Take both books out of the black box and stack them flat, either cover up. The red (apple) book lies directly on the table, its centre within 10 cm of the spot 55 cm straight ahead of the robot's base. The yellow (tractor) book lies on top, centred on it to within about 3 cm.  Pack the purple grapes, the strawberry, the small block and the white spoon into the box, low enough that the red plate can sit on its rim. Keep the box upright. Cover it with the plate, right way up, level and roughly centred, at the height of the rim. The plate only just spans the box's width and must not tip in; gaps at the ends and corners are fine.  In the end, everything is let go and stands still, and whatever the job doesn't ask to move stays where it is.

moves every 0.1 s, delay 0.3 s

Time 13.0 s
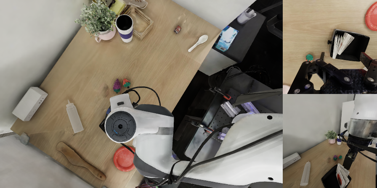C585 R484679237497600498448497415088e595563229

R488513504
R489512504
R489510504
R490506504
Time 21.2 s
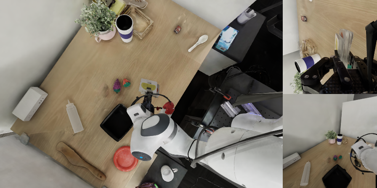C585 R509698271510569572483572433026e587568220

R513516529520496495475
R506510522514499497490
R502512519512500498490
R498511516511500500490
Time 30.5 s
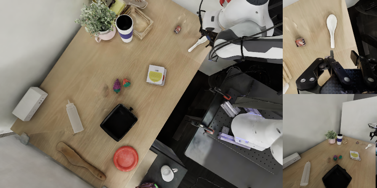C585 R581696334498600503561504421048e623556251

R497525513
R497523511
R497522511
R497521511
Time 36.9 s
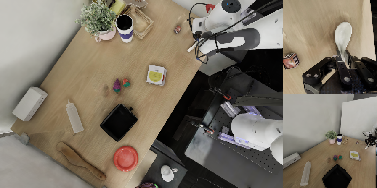C585 R581724343499600501564501423017e613572272

R474440454498496498490
R475459450498496498490
R478474451499495497490
R489485462499497497490
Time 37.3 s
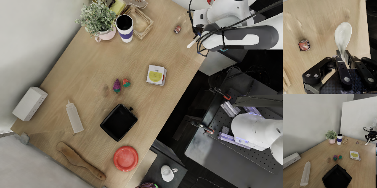C585 R573706341497600501566502425017e616564263

R490489464499497496490
R488491465500497496490
R483491462500496496490
R488491467500497496490
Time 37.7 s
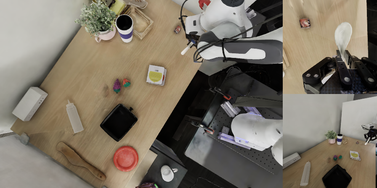C585 R563699329496600499570502429017e617559254

R487490467500497497490
R486490467501497497490
R483490464501496496490
R488490470501497496490
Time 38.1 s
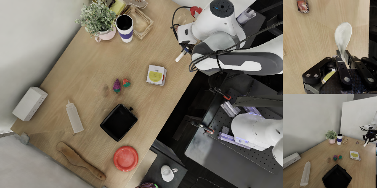C585 R554698320496600499573502432017e615558251

R487491469501497496490
R486491469501496496490
R484491466501496496490
R489491471501497496490
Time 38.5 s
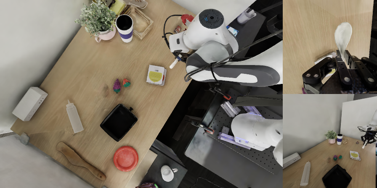C585 R546697311496600498576502435017e614558249

R487490471501497496490
R486490471501496496490
R482490469502496496490
R486490475502497496490
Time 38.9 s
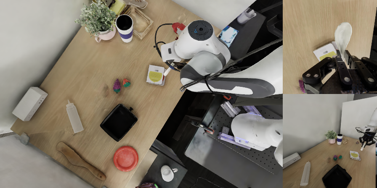C585 R538697302496600498579502439017e612558247

R484490475502497496490
R482490475501497496490
R478491472501496496490
R483492478502497496490
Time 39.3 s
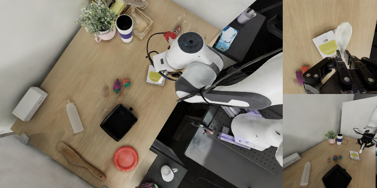C585 R530696292496600498582502442017e610558244

R481494478502497496490
R480496477502497496490
R476497474502496496490
R481498480502497496490
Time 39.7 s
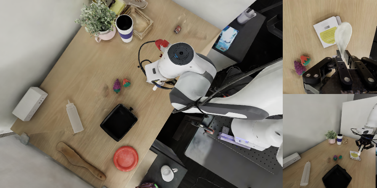C585 R522694283496600498584502446017e608558242

R479498479502497496490
R477497479502497496490
R474497476502496495490
R479497481502497496490
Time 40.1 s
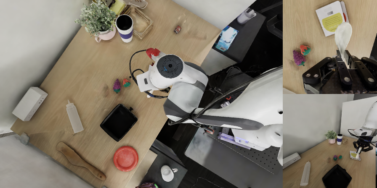C585 R514694274496600498587502450017e606559241

R478498480502497496490
R476498480502497496490
R473497477503496496490
R478497482503497496490
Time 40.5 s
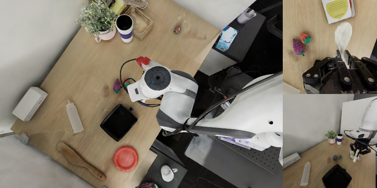C585 R506693265496600497589502454017e602560240

R477497481503497496490
R475497480503497496490
R472497478503496496490
R477498483503497496490
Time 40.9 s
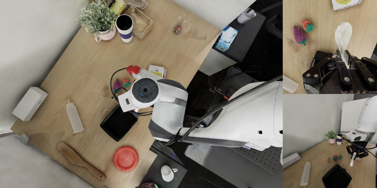C585 R498693256496600496591502458017e598563239

R475498482503497496490
R474498482504497497490
R470497479504496497490
R476498484504497497490
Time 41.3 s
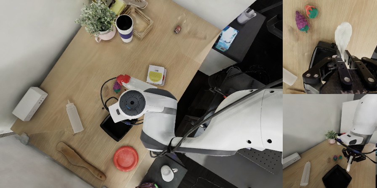C585 R490692247497600496593501462017e593565238

R475498483504497497490
R473498482504497497490
R469497479504497497490
R474497485504498497490
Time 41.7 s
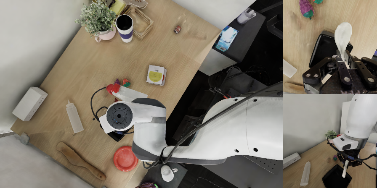C585 R482692239497600496594502467017e588569237

R474505487504498497490
R475511491504498497490
R475514493504498497490
R480512498504499497490
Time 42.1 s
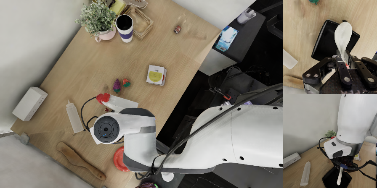C585 R474691230497600495596501471017e583573235

R485513503504500497490
R489513507505501497490
R492512509505502497490
R493511510505502498490
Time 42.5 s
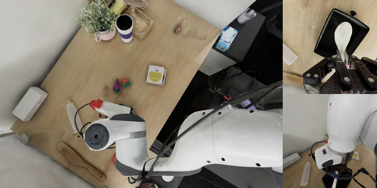C585 R467695225498600495597501474017e577579234

R494509510505501498490
R496505511505501498490
R496504511506501498490
R496504511506501498490
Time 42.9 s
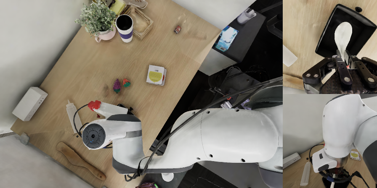C585 R465700224498600494597500474017e574583234

R496506511506501498490
R497505512506501498490
R498503512506502498490
R499500513506502499490
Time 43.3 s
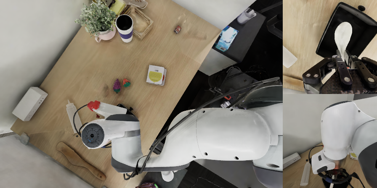C585 R464702224499600494597500474017e573585234

R499498513506502499490
R500497513506501499490
R500497513506501499490
R500497513506501499490
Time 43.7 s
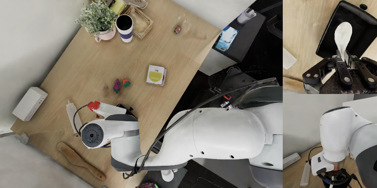C585 R463704224499600494597499474017e572587234

R500497513506501499490
R500497513506501499490
R500498510505501499490
R501498506503501498490
R502498503
R502499502
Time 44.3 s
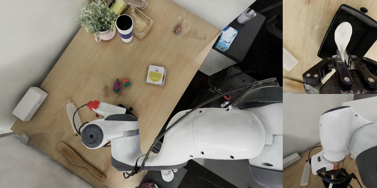C585 R463704226499600497596501473017e572587234

R501500502
R501500501
hold
hold
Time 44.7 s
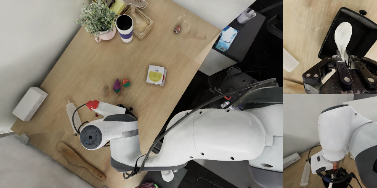C585 R463703226499600499596500473017e571587234

hold
hold
hold
hold
hold
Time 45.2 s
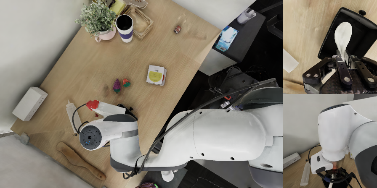C585 R463703226500600499596500473017e571587234

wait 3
R502509504
R504519507500499500490
R504532506
R502541504
R499541501
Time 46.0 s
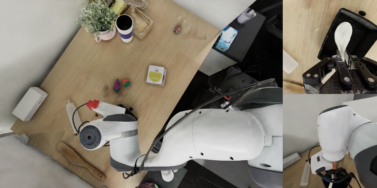C585 R463704227501600499596499473017e571588234

R497538500499499503490
R495528499499499503490
R494520499499499503490
R493512499499499503490
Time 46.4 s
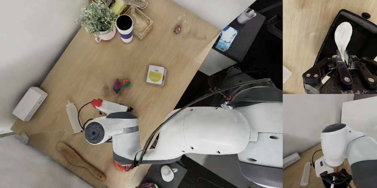C585 R465715229503600500596497473017e569592234

R493508499500499503490
R494505500500499503490
R494504499500499503490
R495502499499499503514
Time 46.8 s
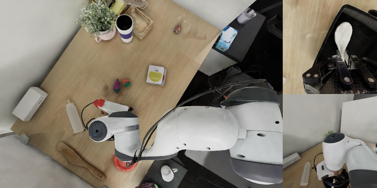C585 R466721229503600499596497473017e567596235

R495502500499499503509
R495501500499499503509
R495501500499499503500
R495502500499499503500
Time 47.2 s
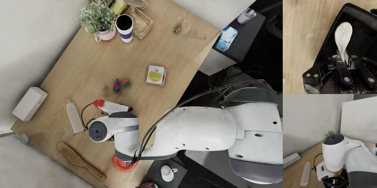C585 R465722228503600500596497473021e566596234

R495502500499499503500
R497502500
R498501500
R498501500
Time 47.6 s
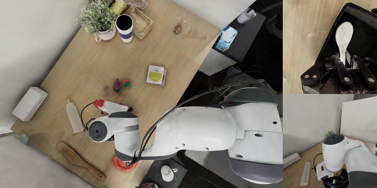C585 R465722228502600500596498473026e566596234

R498501500
R498501500
R498501500
R501489500
R504476500
R507453500
R509433500
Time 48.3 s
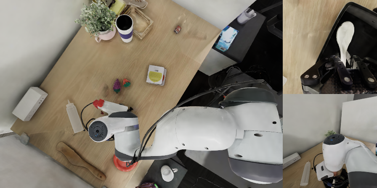C585 R464722228501600500596499473026e566596234

R524430514499501499500
R538436527498503498500
R548457535497504497500
R552477537496504496500
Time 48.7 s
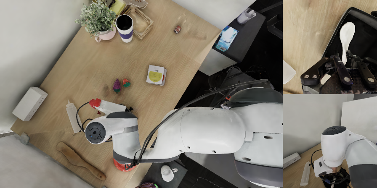C585 R461712230498600501596502474026e569592234

R552490535496504496500
R543495521496503497500
R539496520496503499506
R537494521497503500506
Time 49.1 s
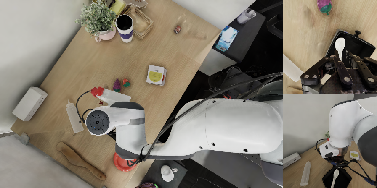C585 R468700242498600502595502470026e576581237

R539493527497503500500
R534493522497503500500
R534492524497503501500
R535493525497503501500
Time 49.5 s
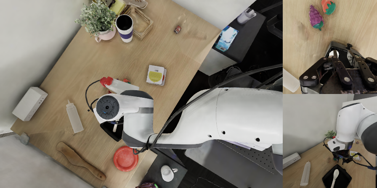C585 R477700252500600502594500467032e581577241

R538493529497504501500
R533493523497503501500
R534493524497503501504
R534493524497503501500
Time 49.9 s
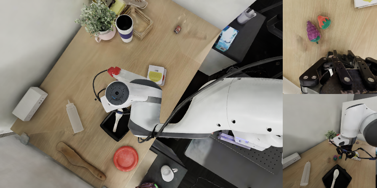C585 R484700262500600502593500464032e585574243

R536494528497504501500
R532494521497503501500
R532494523498504501500
R533494523498504501500
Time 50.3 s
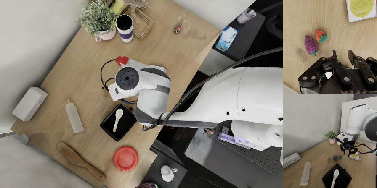C585 R491699272501600501592500461037e588571246

R535494527498504501500
R530494521497503501500
R531494522497503501505
R532494523497503501505
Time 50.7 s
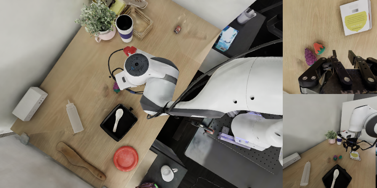C585 R498699282501600502590500457036e592570248

R534494527497504502500
R529494521497503502500
R530494522498504502500
R530494523498504502500
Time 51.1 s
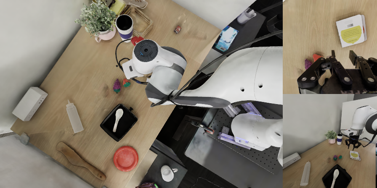C585 R505699292501600501589499455042e595568250

R532494526498504502500
R528495519497503502500
R529495521497503502500
R529495522497503502500
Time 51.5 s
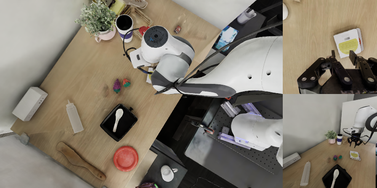C585 R512698303501600501587500451042e597568253

R532495526498504501500
R527495519498504501500
R527494520498504502506
R526494522497503502506
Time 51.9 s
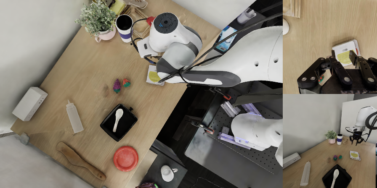C585 R519698313501600501586500449042e600567255

R528494527497504502500
R524494522497503502500
R523495523497503502500
R523495524497504502500
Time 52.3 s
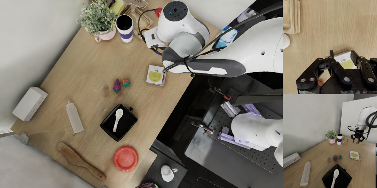C585 R526698322501600501584500446048e602567258

R525496528497504502500
R521497522497503501500
R521499524496503501505
R521500525496504501505
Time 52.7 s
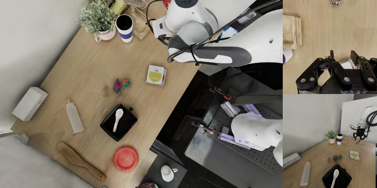C585 R534697332501600502582501443048e604567260

R523500530496504501500
R519501523495503501500
R520501525495504501500
R520501526495504501500
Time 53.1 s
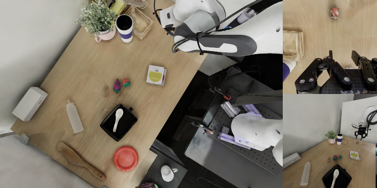C585 R541696342501600503580501440053e606568263

R523501530496504501500
R518501523496503502500
R514510523495503502500
R509517520495503502500
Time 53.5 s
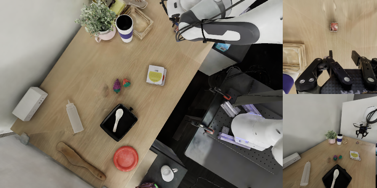C585 R548696352501600503578501437053e607570267

R506521519495502501500
R503518513495502501500
R499518508496501502500
R497517504496501502500
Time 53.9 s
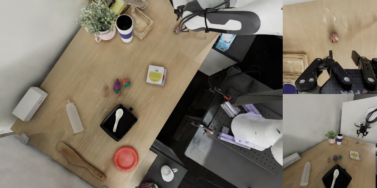C585 R553698361501600503576501435053e608573271

R496516502496501502500
R496514502496501502500
R496513501497501503500
R496509500497501503500
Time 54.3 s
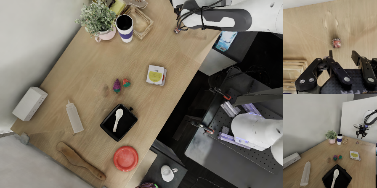C585 R554703364502600502576500435053e606578275

R497508500497501503500
R496508501497501503500
R496509501497501503500
R497509501498501503500
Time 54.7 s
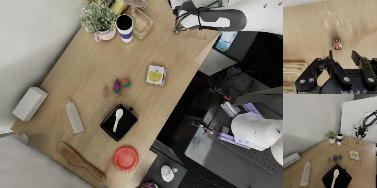C585 R554707365502600501576499435053e605580277

R497507500498500503500
R497504499498500503500
R498502499498501503500
R498501499498501503500
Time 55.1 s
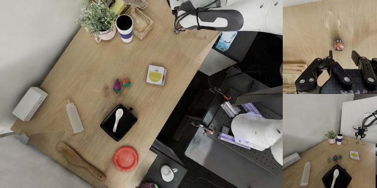C585 R553709366502600501576499435053e604582278

R498501499498501503500
R498501499498501503500
R498501498498501503500
R498502498498501503500
R499502498498501503500
R499501498498500502500
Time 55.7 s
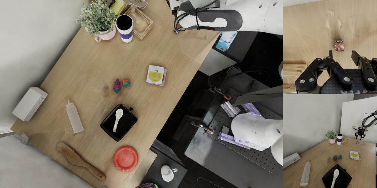C585 R553709366502600501576499435053e604582278

R498501499
R498501498
R498501498
R499501498
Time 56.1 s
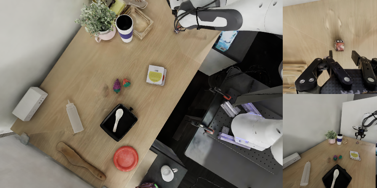C585 R553709366502600501576499435053e604582278

R499501498
R499501498
R499501497
R499501497
R499500498
R499500498
R498500498
R498500497
